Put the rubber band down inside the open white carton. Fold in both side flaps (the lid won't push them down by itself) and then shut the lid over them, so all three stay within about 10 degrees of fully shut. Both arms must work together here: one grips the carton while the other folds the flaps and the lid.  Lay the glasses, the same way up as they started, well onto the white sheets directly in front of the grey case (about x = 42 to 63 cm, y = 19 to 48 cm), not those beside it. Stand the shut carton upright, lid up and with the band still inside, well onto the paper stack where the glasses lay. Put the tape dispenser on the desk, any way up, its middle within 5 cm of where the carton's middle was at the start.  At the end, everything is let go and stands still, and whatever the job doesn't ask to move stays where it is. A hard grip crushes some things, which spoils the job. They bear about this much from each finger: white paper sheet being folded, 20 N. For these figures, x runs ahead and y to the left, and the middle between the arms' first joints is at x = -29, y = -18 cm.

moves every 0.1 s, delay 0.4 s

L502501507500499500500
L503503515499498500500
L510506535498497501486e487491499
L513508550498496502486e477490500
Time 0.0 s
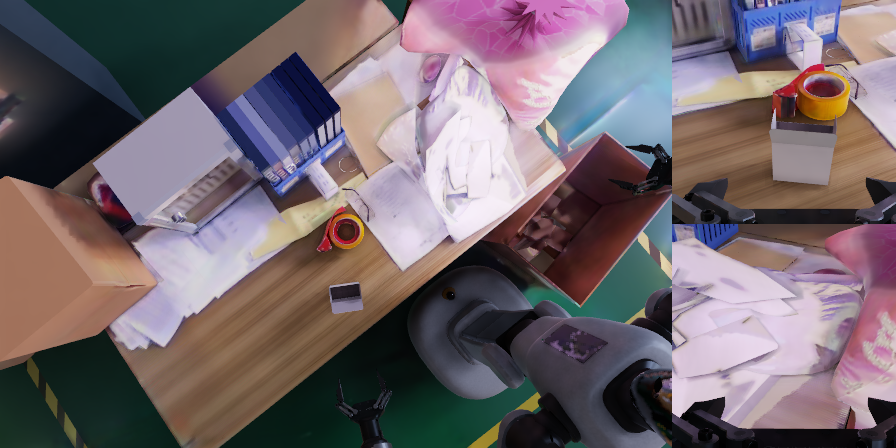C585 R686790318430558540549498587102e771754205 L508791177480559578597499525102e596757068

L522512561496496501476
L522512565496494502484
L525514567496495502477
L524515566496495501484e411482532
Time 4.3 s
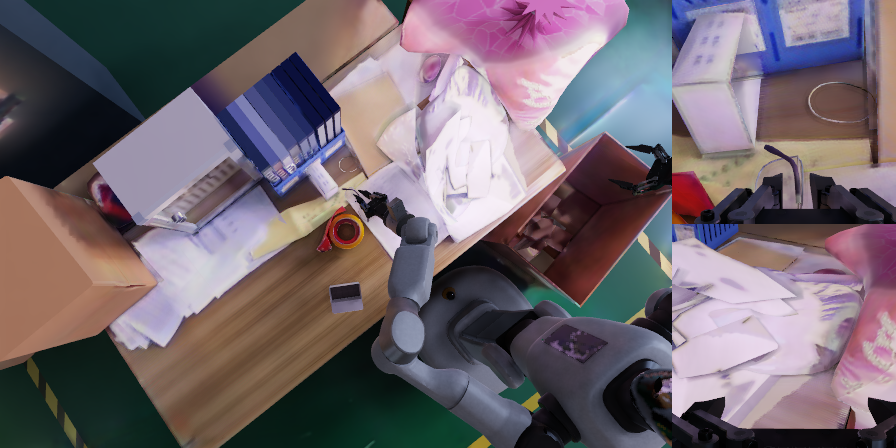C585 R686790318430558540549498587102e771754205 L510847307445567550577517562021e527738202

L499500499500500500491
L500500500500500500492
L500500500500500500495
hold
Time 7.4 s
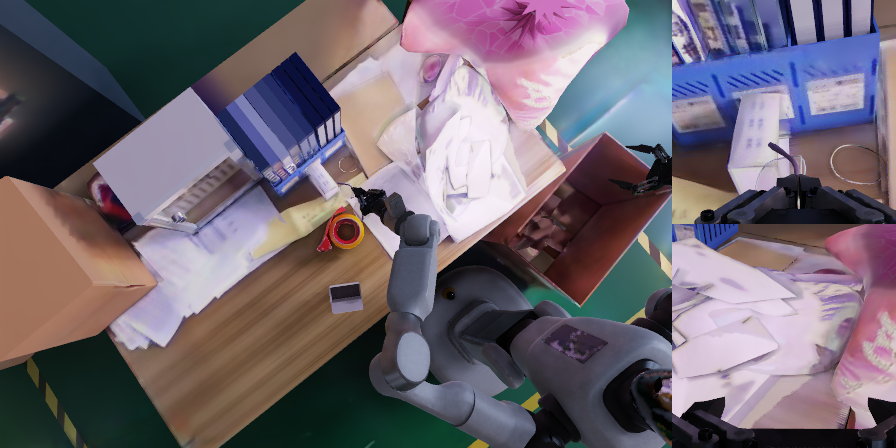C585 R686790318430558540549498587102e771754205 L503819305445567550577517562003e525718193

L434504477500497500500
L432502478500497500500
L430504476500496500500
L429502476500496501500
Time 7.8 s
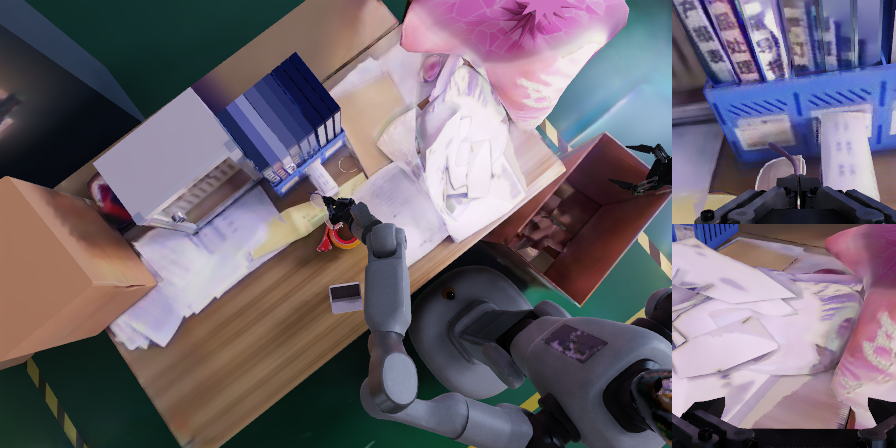C585 R686790318430558540549498587102e771754205 L480818297444567548575518564003e520719183

L432504476499497501500
L434507476499497501500
L441514478500497501500e498524503
L448521480500497501500e499528508
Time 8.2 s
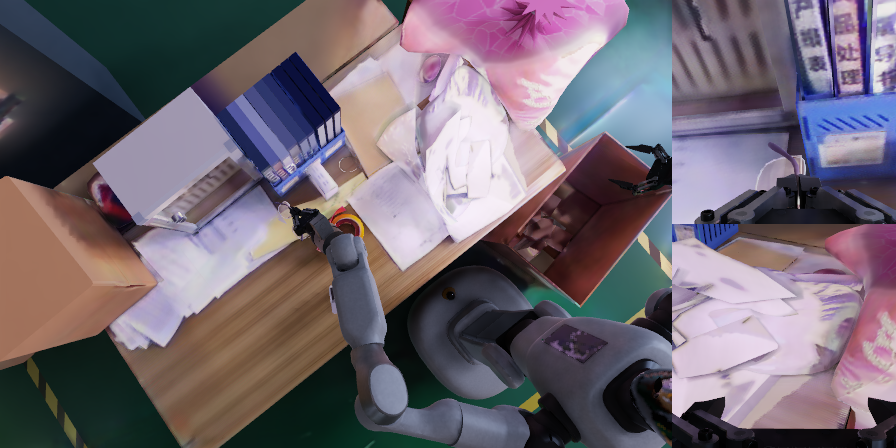C585 R686790318430558540549498587102e771754205 L454819290443567547574517566003e517722177

L460531485
L465534488
L469539488
L468539486
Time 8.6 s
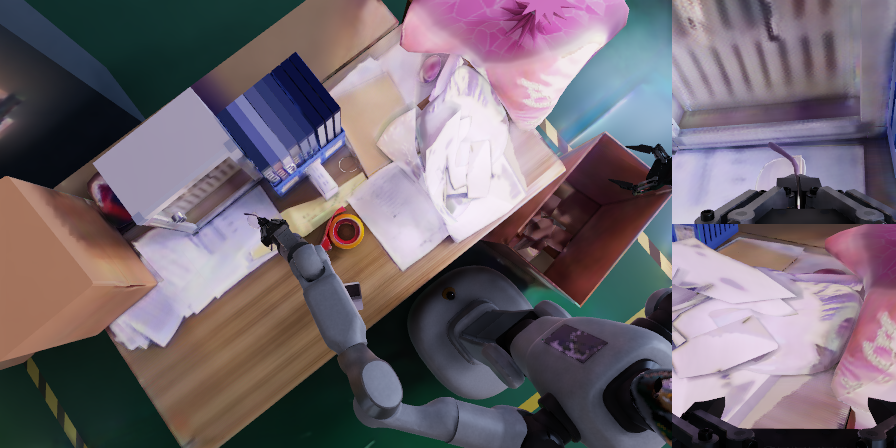C585 R686790318430558540549498587102e771754205 L431823282442567546572517567003e516729178

L476528489
L484518492
L492510497
L497512497
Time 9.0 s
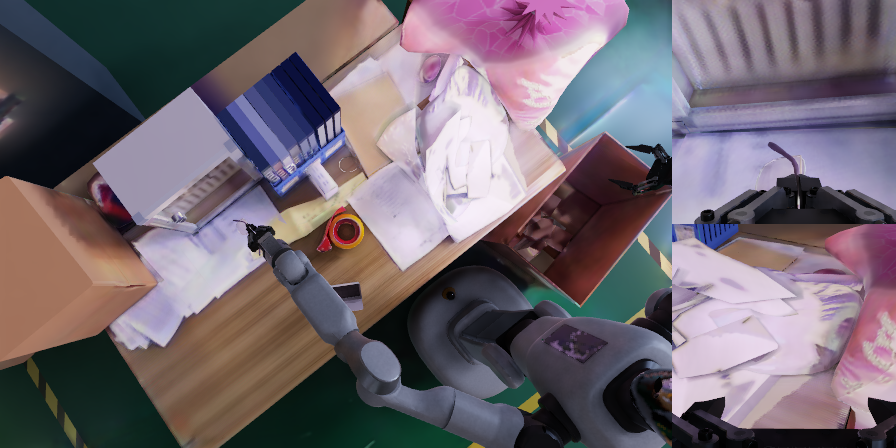C585 R686790318430558540549498587102e771754205 L420838279442568546572516567003e518743185

L498508497
L498503498
L498500499500499500515
L500501499500500500515
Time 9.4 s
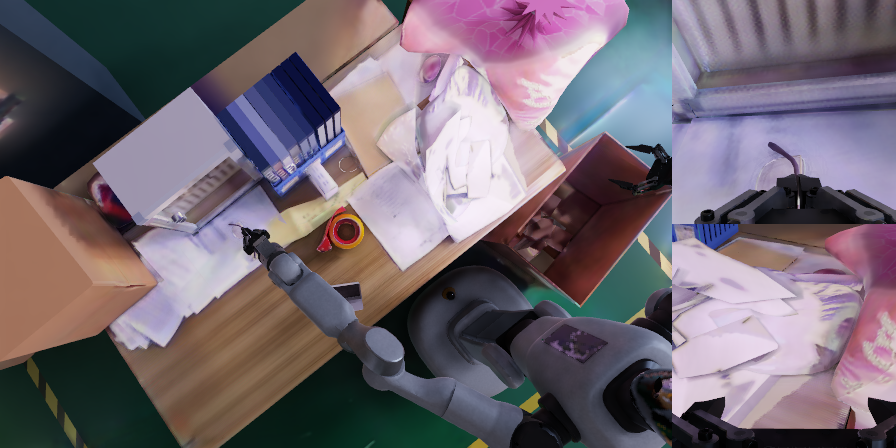C585 R686790318430558540549498587102e771754205 L415846277441567545571518568003e522754190

L500502499500500500512
L499502497
L499501498
hold
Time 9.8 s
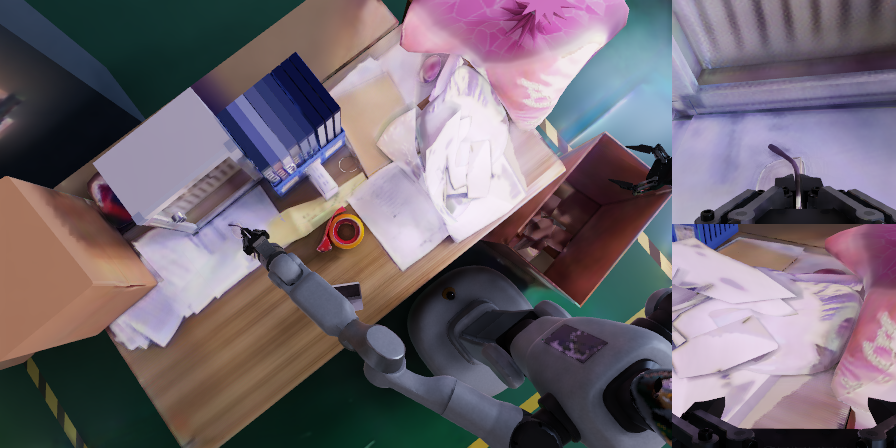C585 R686790318430558540549498587102e771754205 L415847277441567545571517568010e523755191

hold
hold
hold
hold
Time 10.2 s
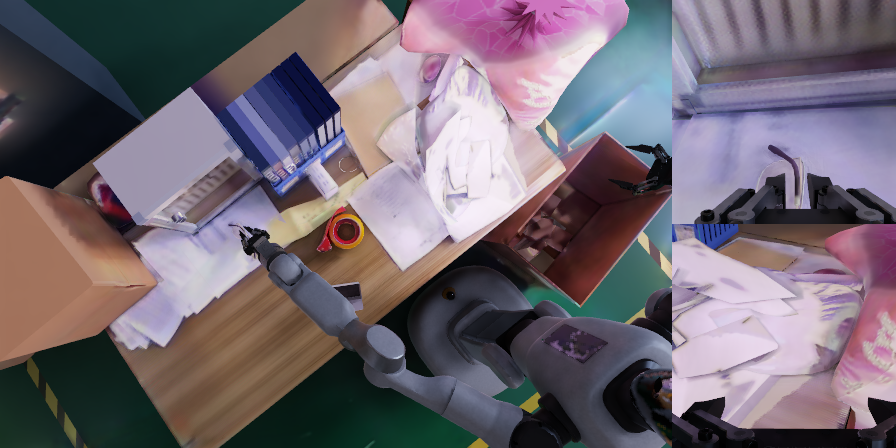C585 R686790318430558540549498587102e771754205 L415847276441567545571517568017e522754190

hold
L503494497
L507488495
L517473492
L528464491
L546467495
L562476502502502497500
L575485507502502496500
L573485507503501497500e498475474
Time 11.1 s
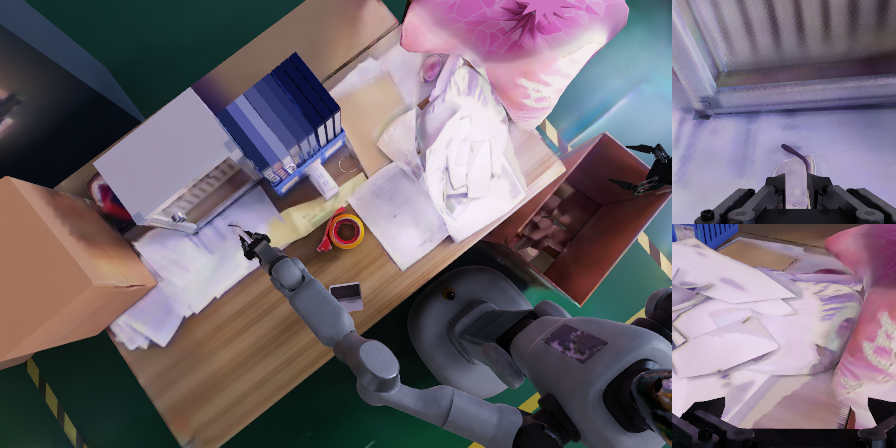C585 R686790318430558540549498587102e771754205 L417839271439566543569518570017e518744181

L574486512503501497500
L571488511503501497500
L568490516503501497500
L565491520503501498500
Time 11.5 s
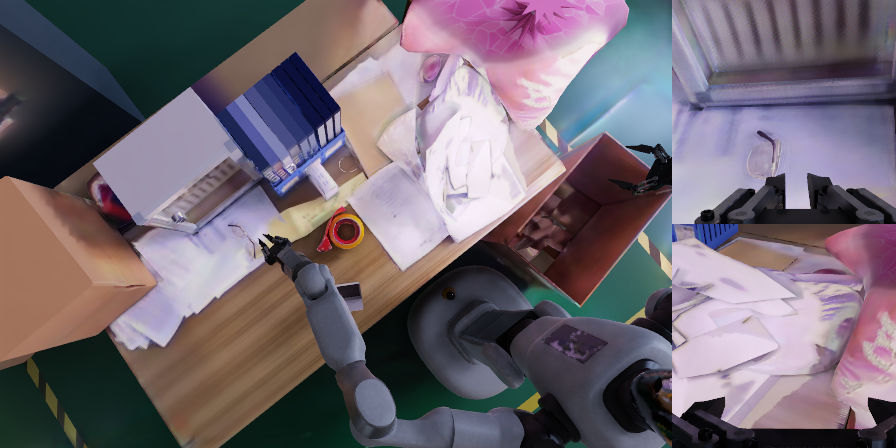C585 R686790318430558540549498587102e771754205 L437829269439566544569516571017e514728166

L563493529504501498500
L561496533504500498500
L558501537503500498500e504511531
L557505539503501498500e506515536
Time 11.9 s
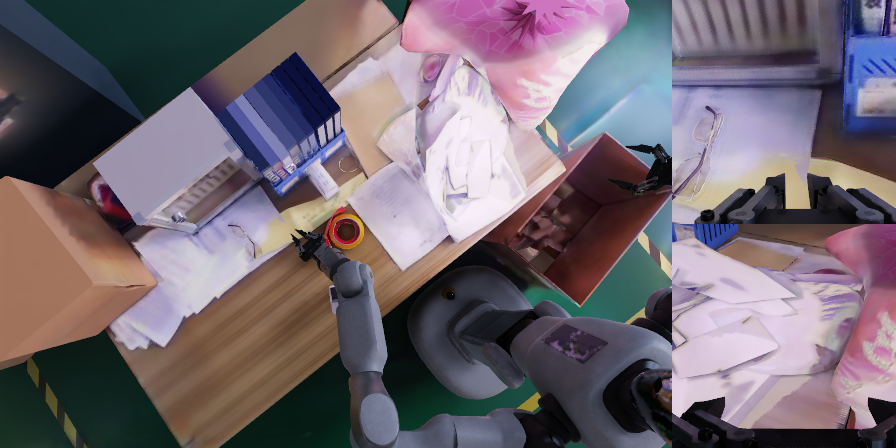C585 R686790318430558540549498587102e771754205 L463825273441566546568511572017e514723163

L554506541503500498500
L554505542503499498500
L546511542503499499500
L538518540503500499500
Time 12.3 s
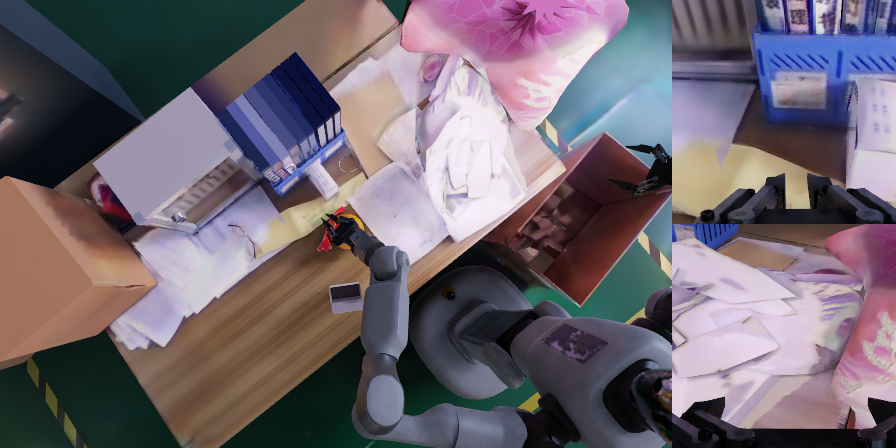C585 R686790318430558540549498587102e771754205 L486824286442565549568506573017e516725174

L523530535
L511536532
L501529521
L498517514e514506519
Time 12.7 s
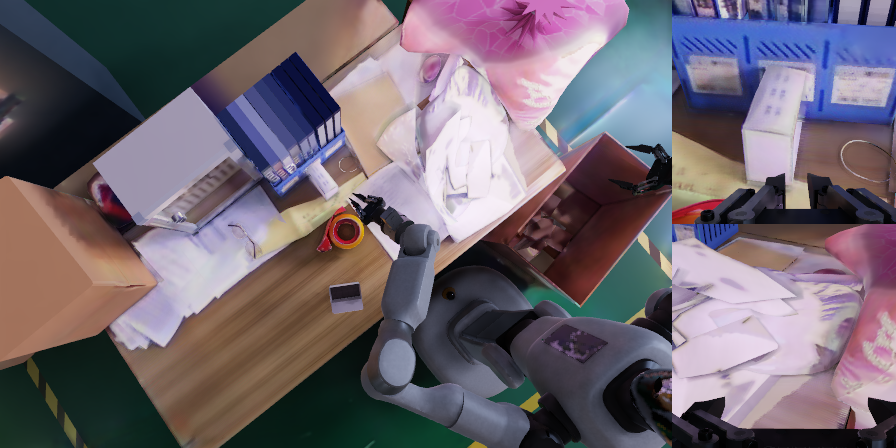C585 R686790318430558540549498587102e771754205 L507828303443565551567501574017e521731191

L497505508e508497512
L498499505
L497496503
L499497503
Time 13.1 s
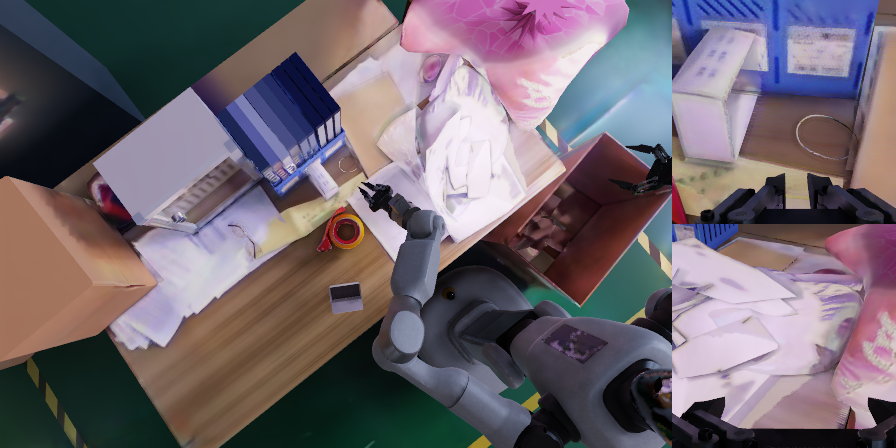C585 R686790318430558540549498587102e771754205 L512841313444565551567500574017e528740202

L500497502
L500497502
L500498502
hold
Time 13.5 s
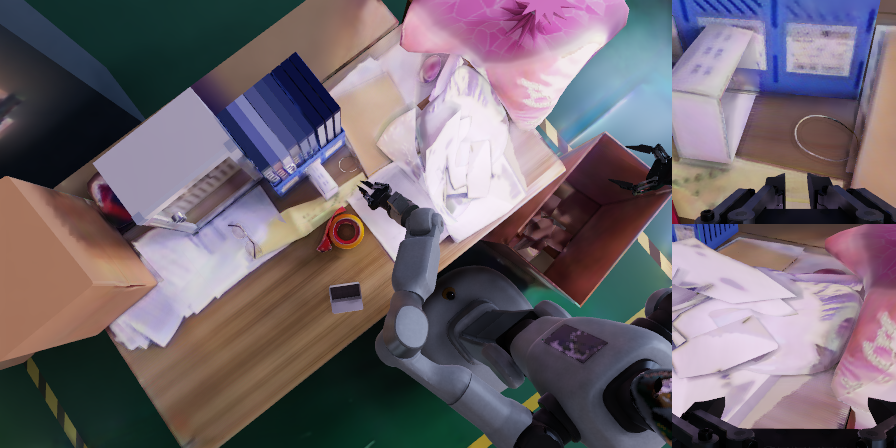C585 R686790318430558540549498587102e771754205 L512843314443565551567500574017e529739205

hold
hold
hold
L496502504
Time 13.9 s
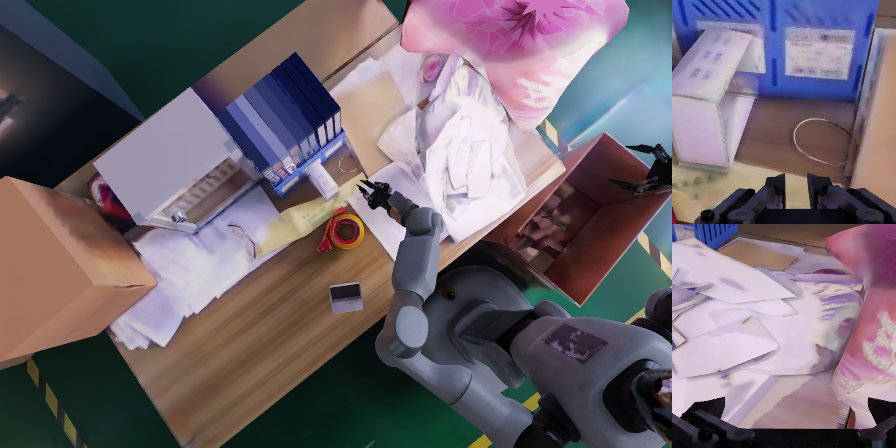C585 R686790318430558540549498587102e771754205 L512842314443564551567500574017e530739205

L491505508
L484510513
L479513518e511509513
L476512520e513510515
L474511519
L480511510
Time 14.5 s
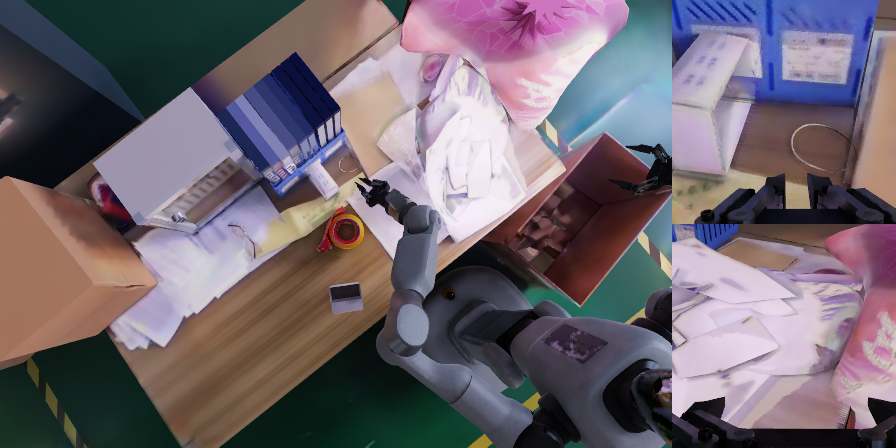C585 R686790318430558540549498587102e771754205 L510843317443564552568500574017e531740206

L488510504
L494510502
L497510502
L497510502e507503507
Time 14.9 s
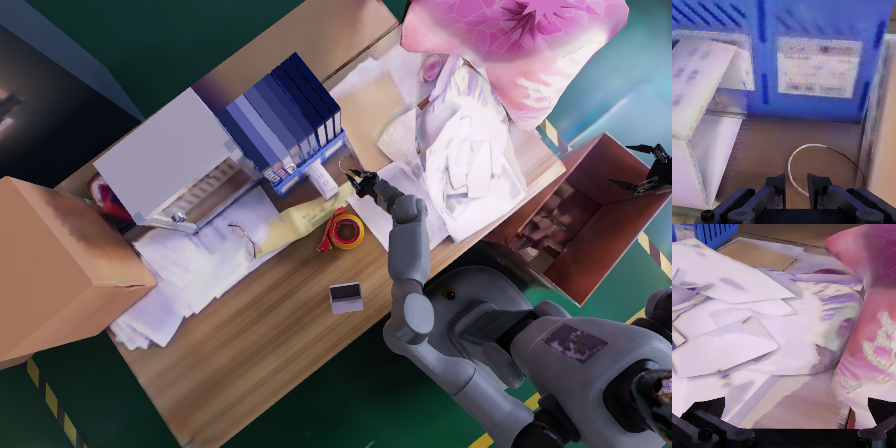C585 R686790318430558540549498587102e771754205 L502848324444564552568500574017e535745211

L497510502e508502508
L497505501
L499505497
L501505497499500500495
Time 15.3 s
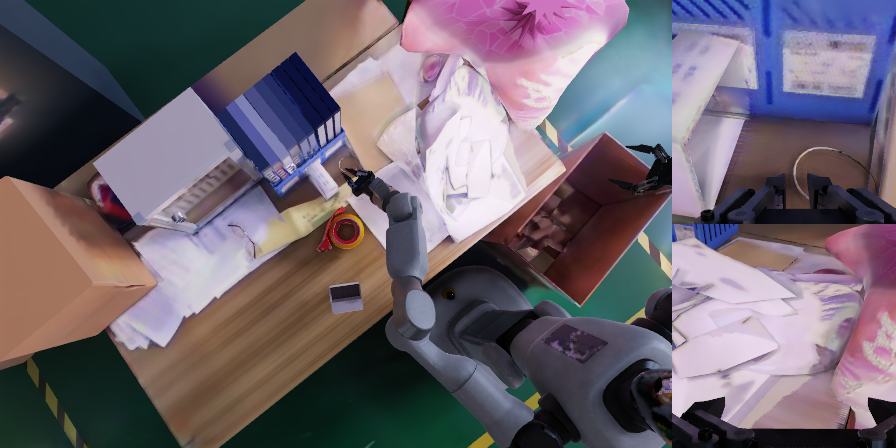C585 R686790318430558540549498587102e771754205 L499851326443564552567500574017e537748213

L501505497499500500495
L501505497499500499494
L502505497499500499495
L502505498499500499495
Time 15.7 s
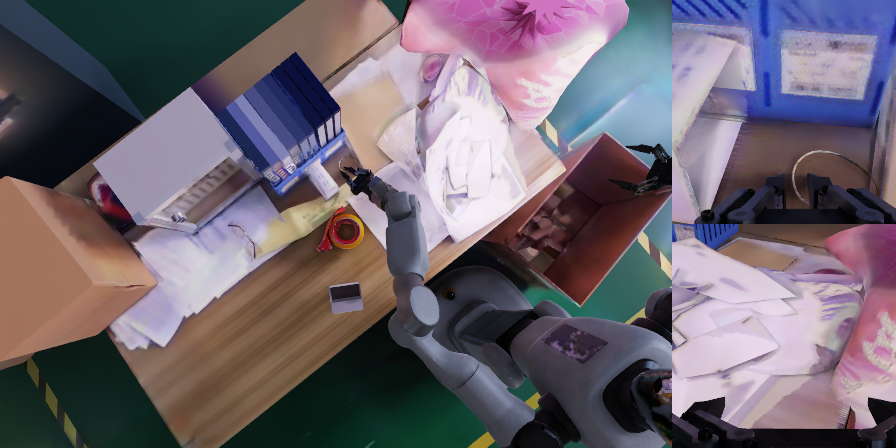C585 R686790318430558540549498587102e771754205 L498852327443564552567500574017e538748214

L503504498499500499495
L503504499500500500495
L504504499500500500495
L504503499
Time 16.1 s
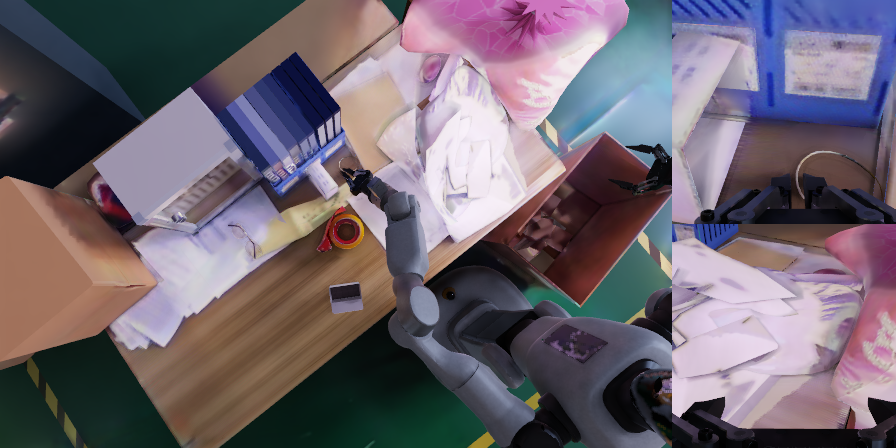C585 R686790318430558540549498587102e771754205 L498852327443564551567500574009e538748214

L504503499
L504503499
L505498498499501499507
L506493497
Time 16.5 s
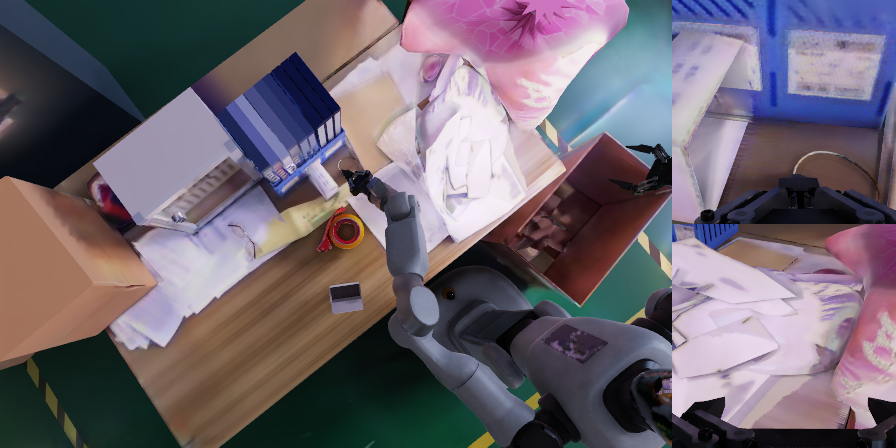C585 R686790318430558540549498587102e771754205 L497852326442563551566500575001e538748214

L506484497
L504474497
L500471500
L499476501
L499486501
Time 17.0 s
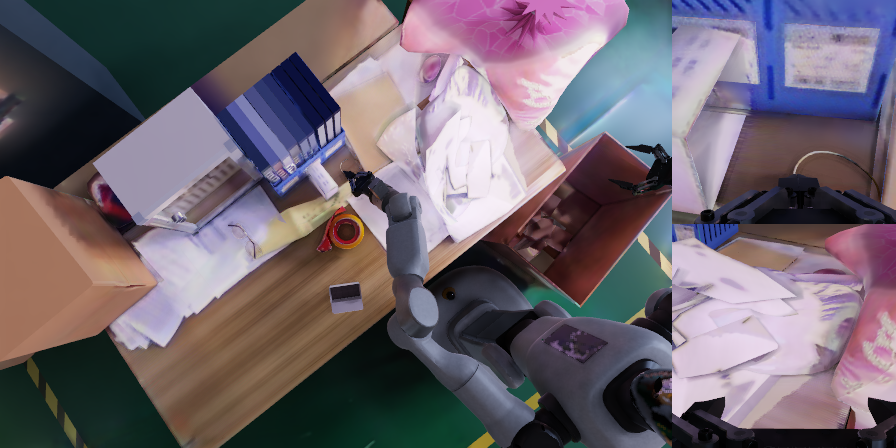C585 R686790318430558540549498587102e771754205 L500852325444565551567500574001e537746213

L496490502
L495491503
L494491503
L494491503
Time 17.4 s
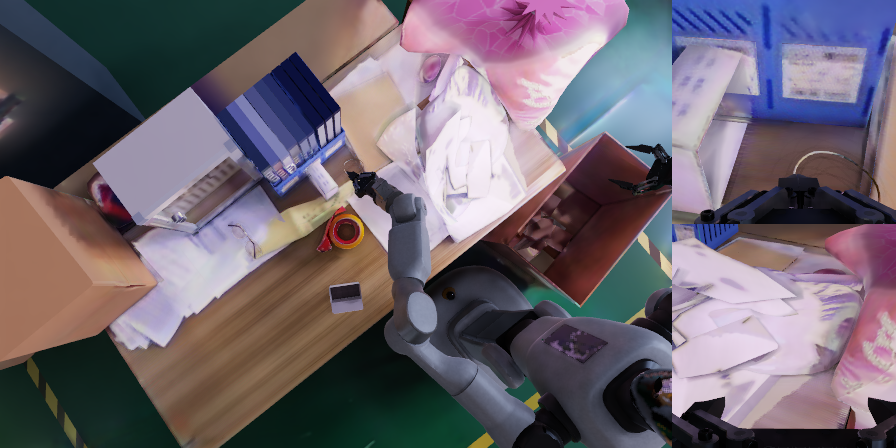C585 R686790318430558540549498587102e771754205 L502845324444566551568500574001e535741212

L494491503
L495493502
L497496501
L499498501
hold
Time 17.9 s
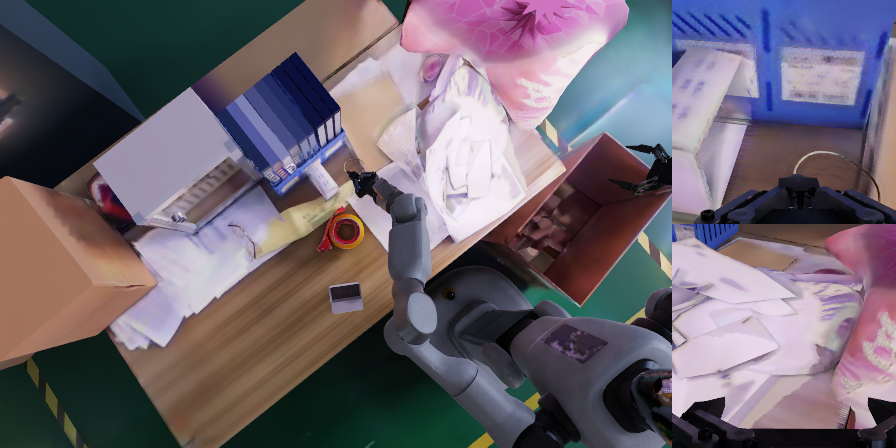C585 R686790318430558540549498587102e771754205 L502844324444565551567500574001e535740212

hold
hold
hold
L502493498497503501500
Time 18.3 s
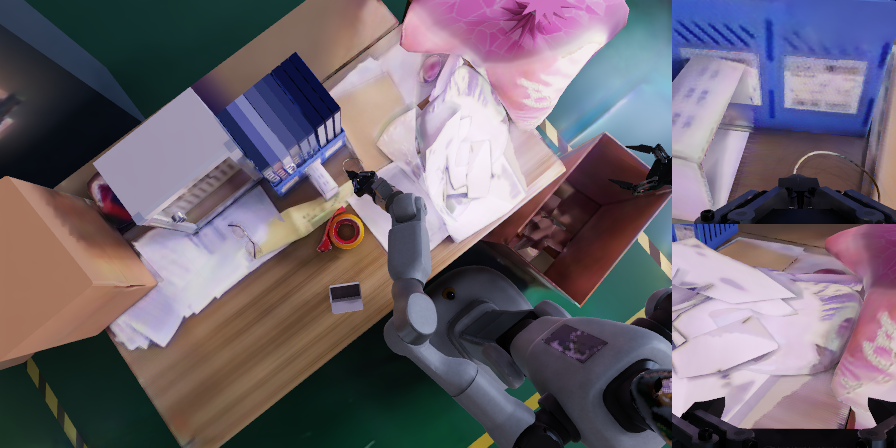C585 R686790318430558540549498587102e771754205 L501843324443565551567500574001e535739211

L505487495494507503500
L509470487488515505500
L515461478482521507500
L515453475480527509500
L518459470478530509500
L510472462479531510500e493454468
L506480460480532510500e496459469
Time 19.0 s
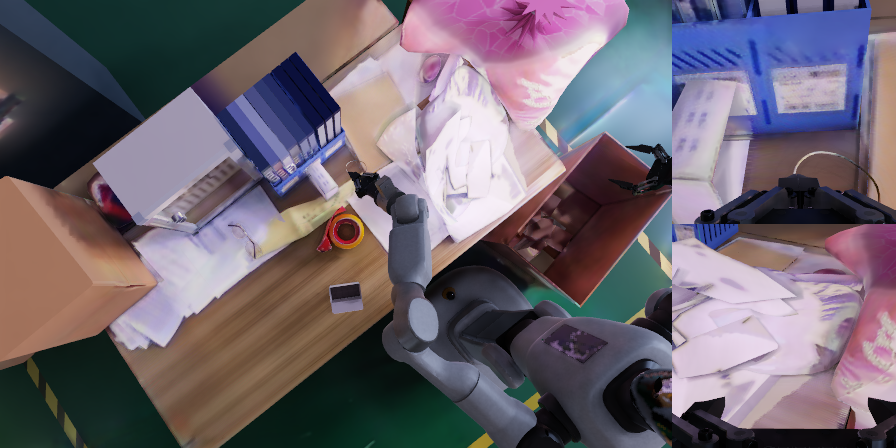C585 R686790318430558540549498587102e771754205 L503835321447568551577513562001e533729208

L502491454480532509500
L500490456481533509500
L497492454481532509500
L498492455481531509500e521460489
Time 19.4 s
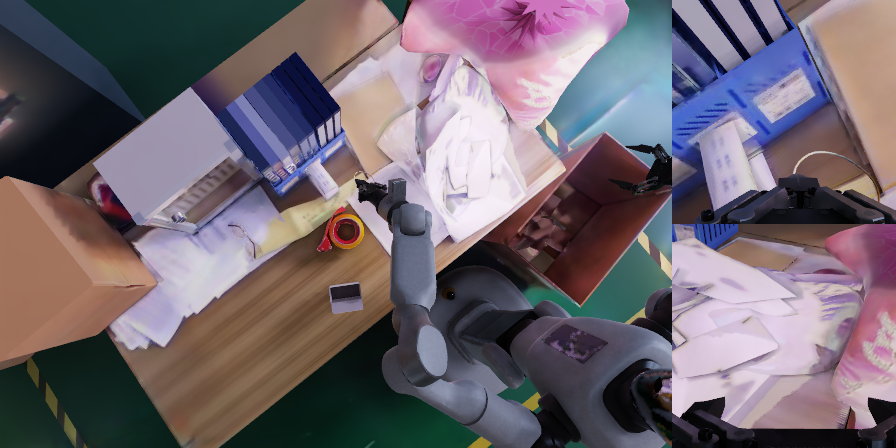C585 R686790318430558540549498587102e771754205 L508818310459576550591538516001e532707198

L498491456483532509500e523463490
L497491456483533510500
L496494454485533509500
L499494457487534508500
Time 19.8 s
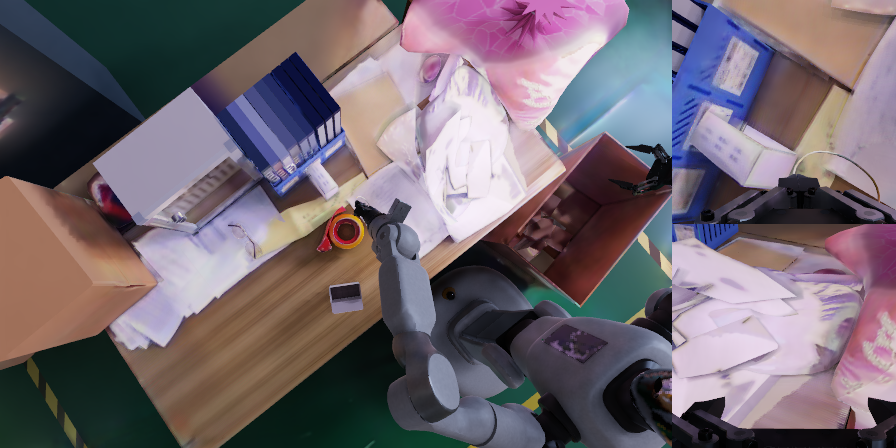C585 R686790318430558540549498587102e771754205 L509814293472585545579547462001e534692188

L498496456489534508500e500487472
L498496457491535507500e497490469
L500498457493535505500
L499497458494535505500
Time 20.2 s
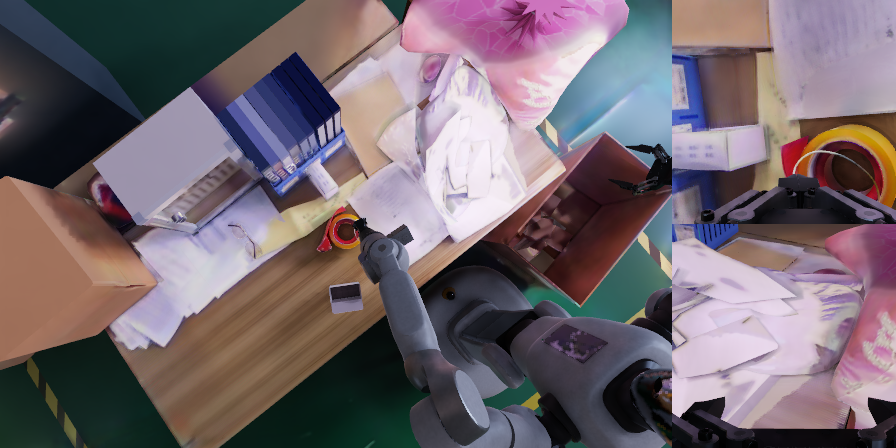C585 R686790318430558540549498587102e771754205 L508809277480590538542543420001e541680183

L500499458495536504500
L499499459497536502500e484508457
L499500460498536501500e478516451
L498499462499536501500
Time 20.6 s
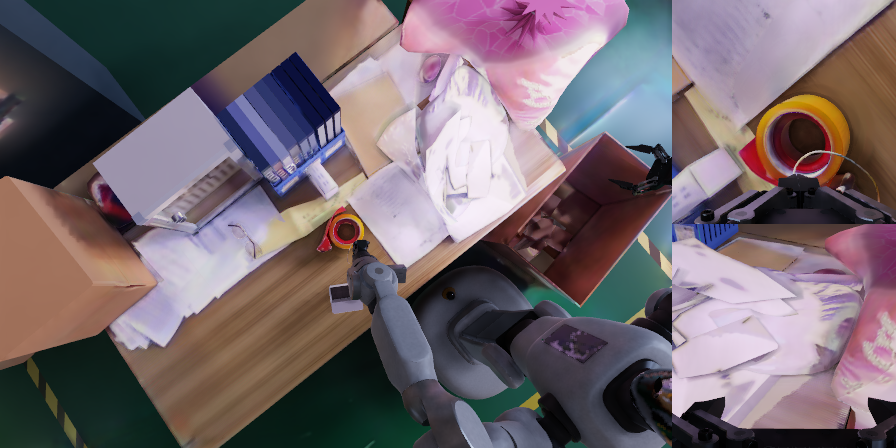C585 R686790318430558540549498587102e771754205 L507807261490593536489535407001e540676171

L499497464499537501500
L498497464500537501500
L498497468500535500500
L498498464498534501500e504494502
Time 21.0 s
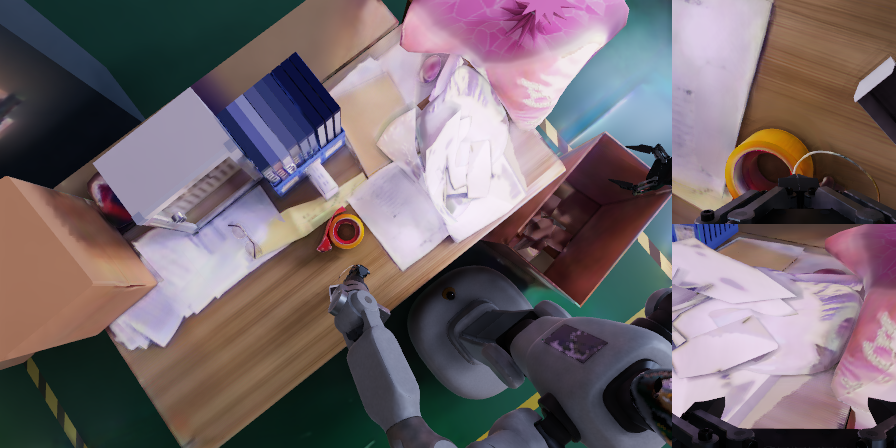C585 R686790318430558540549498587102e771754205 L508807244505595532439529426001e535678155

L497499473498523501500e504494504
L497499485500513500500
L498500493500506500500
L499501497e503496506
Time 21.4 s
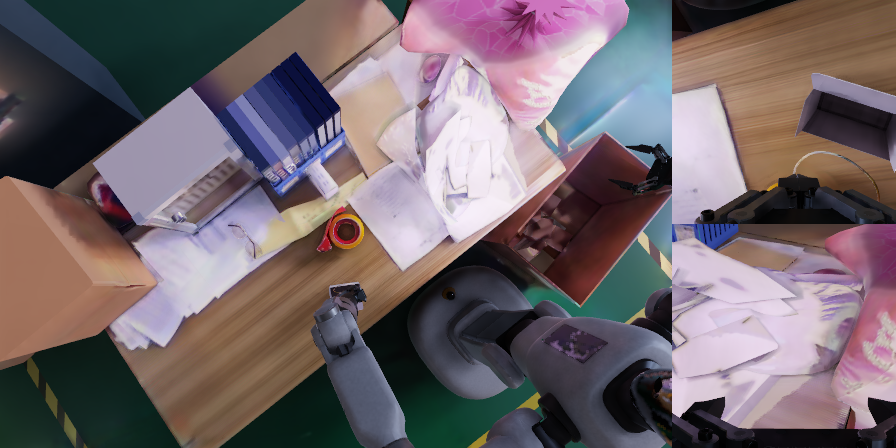C585 R686790318430558540549498587102e771754205 L508806230519595525409527468001e532682146

Le504495507
hold
L500502498
hold
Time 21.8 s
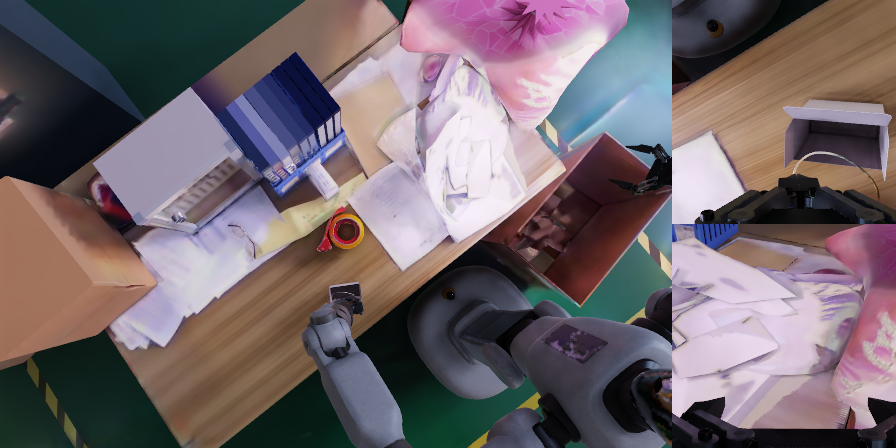C585 R686790318430558540549498587102e771754205 L507805225523595520405526485001e533681146

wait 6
L500507501500501500490
L501515502
L501525502e499500525
L501531503500501500500e499501532
L500532498
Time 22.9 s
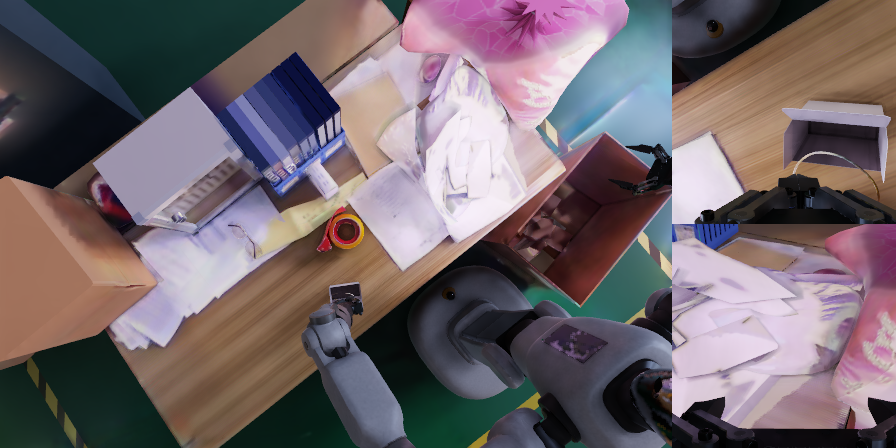C585 R686790318430558540549498587102e771754205 L507806224523595520405526485001e533680149

L499529498
L499526500
L499526501e495509518
L500526501e496509520
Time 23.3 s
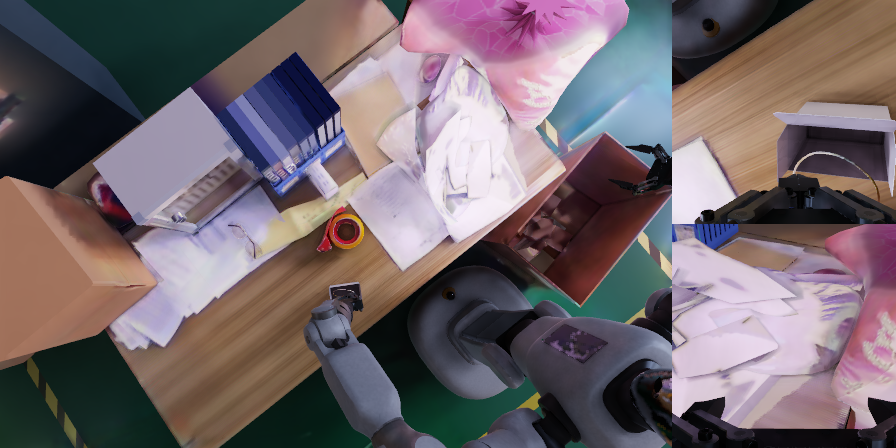C585 R686790318430558540549498587102e771754205 L508816225524595520405527486001e532682156

L498526499
L498526499
L499525502
L500522502
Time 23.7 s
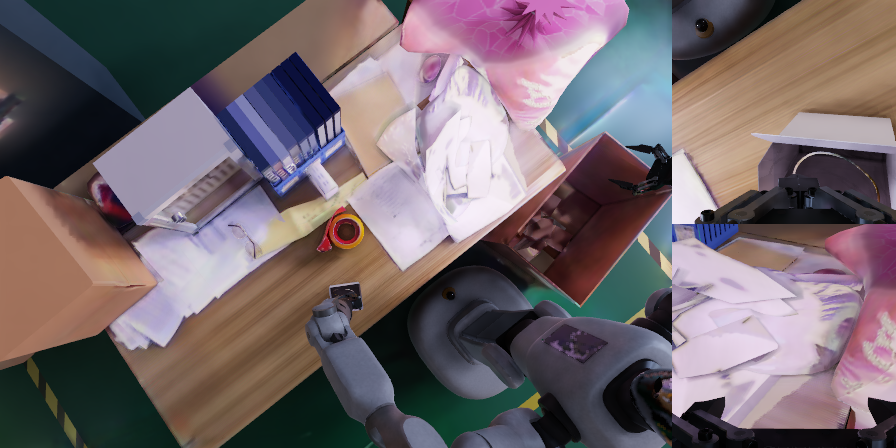C585 R686790318430558540549498587102e771754205 L508827225524595520405527486001e529687162

L499518501
L499509501500500500514
L499503502500500501509
L499499503501500501507
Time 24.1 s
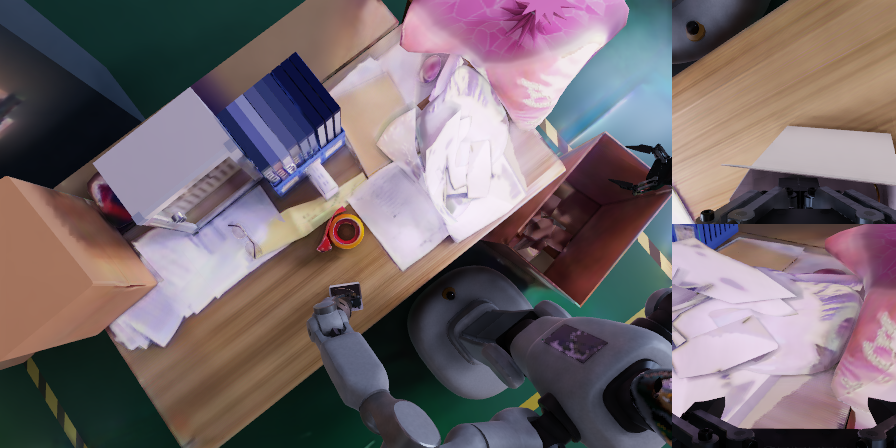C585 R686790318430558540549498587102e771754205 L508838225524595519405526486001e526692167

L500499502
hold
L499499501
L499499501
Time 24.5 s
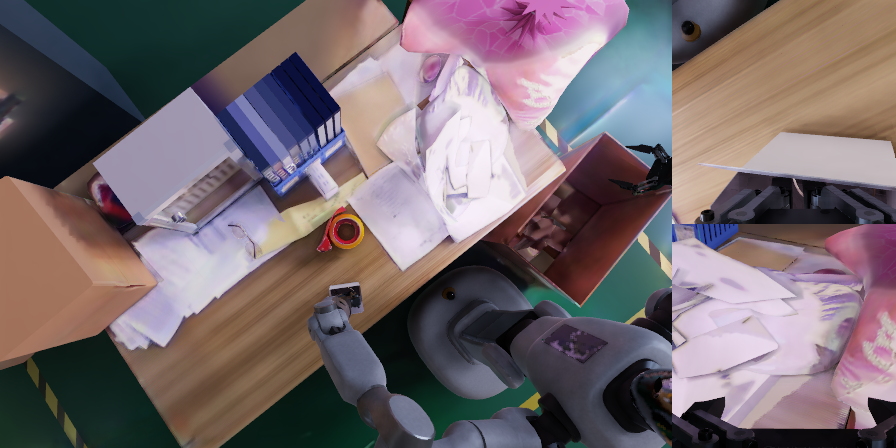C585 R686790318430558540549498587102e771754205 L507841225523595519404526486009e525695168

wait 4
L500492501
L500485500
L500467499
L501453498
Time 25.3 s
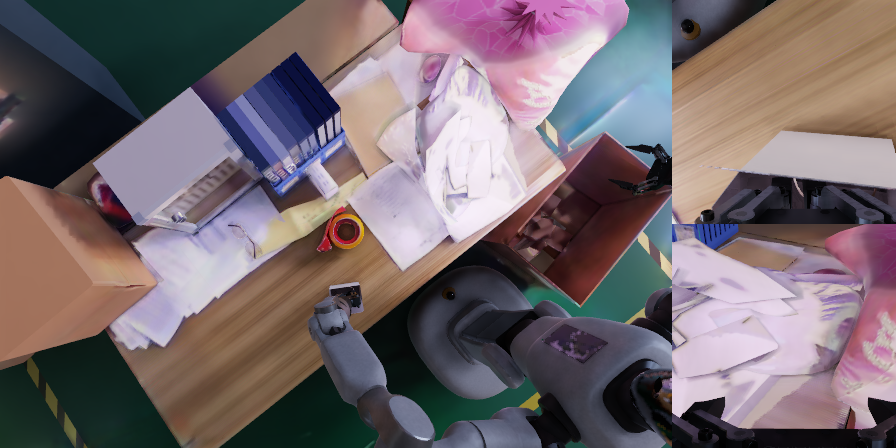C585 R686790318430558540549498587102e771754205 L507841225523595520404526486009e525694167

L500442501
L501440499500499501500
L506461500500483506500
L511483502501468511500e537463492
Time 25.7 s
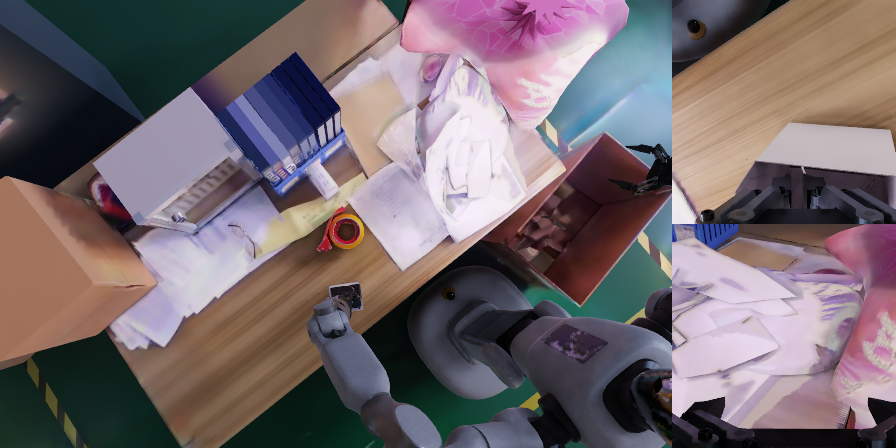C585 R686790318430558540549498587102e771754205 L507832225523595520404526486009e528689164

L524501494499462511509e540465506
L524505493499460513509
L526507494499458513512
L527506495499458514507
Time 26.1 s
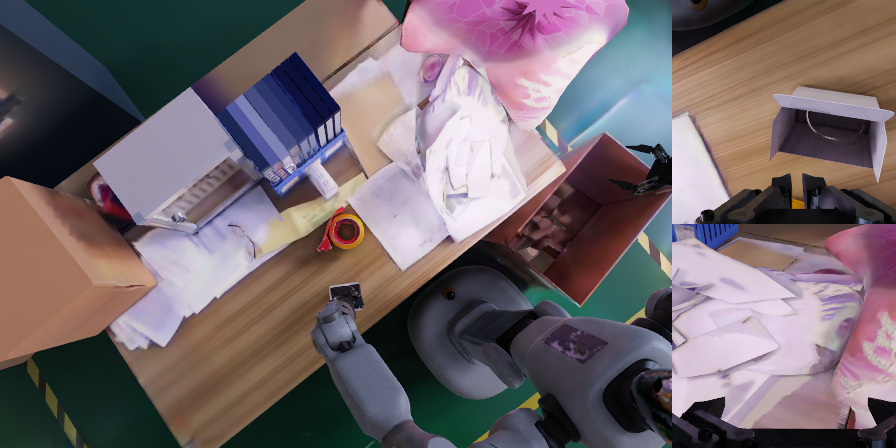C585 R686790318430558540549498587102e771754205 L506812228512596526407520470009e539675158

L525507496499459514509e509501534
L526509496499461513506e493514536
L520517499500467510519
L514526501500474509516
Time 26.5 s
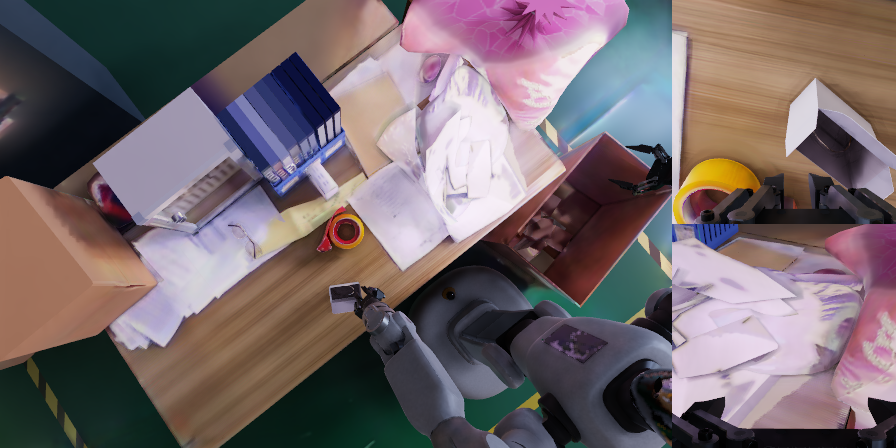C585 R686790318430558540549498587102e771754205 L512811229476594524440506420021e552665165

L505535499500479507531
L502541500500484505523e485541546
L500534499500489504524e501529541
L500524500500492503513
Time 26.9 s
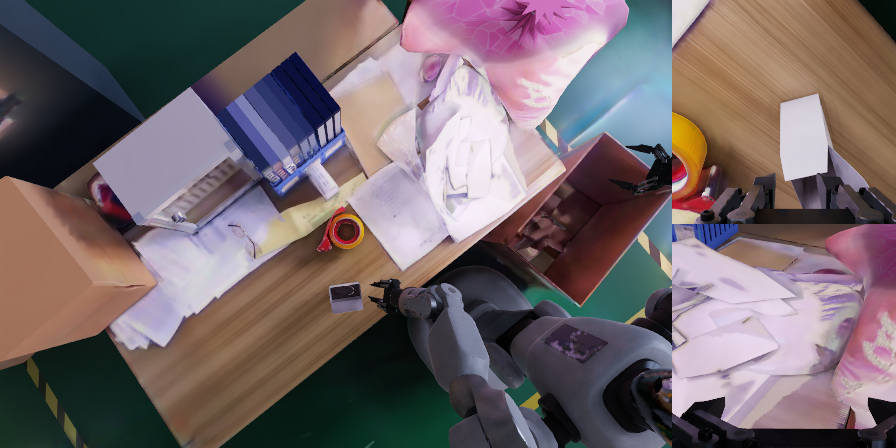C585 R686790318430558540549498587102e771754205 L519815228451587505490500400036e553670182

L498511500500496502507
L497504499
L499501498
L500501498
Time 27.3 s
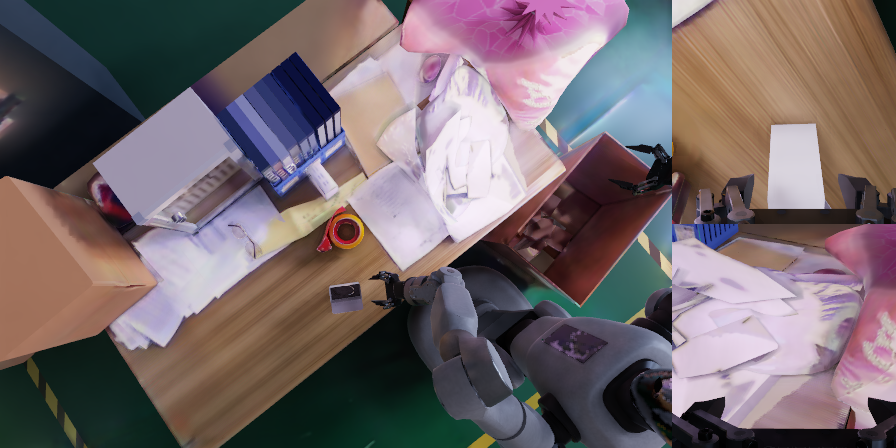C585 R686790318430558540549498587102e771754205 L520829227445583494512500401067e551682199

L500501498
L500501498
L500501498
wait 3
L495507499
L491515498
L486522498500500500495
L484524498500500500495
L483525498500500500495
